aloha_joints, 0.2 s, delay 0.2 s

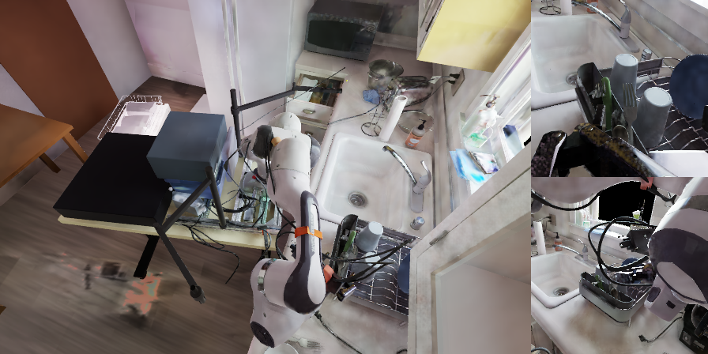R joints -62 35 -30 -77 61 56 40, 281 -497 304, 60 69 -40, 78 -61 11, 87. Camera 93 -809 1097, -8 61 -79, 99 13 0
[-1.080, 0.616, -0.516, -1.346, 1.071, 0.986, 0.694, 1.00]

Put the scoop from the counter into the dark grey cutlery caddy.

done
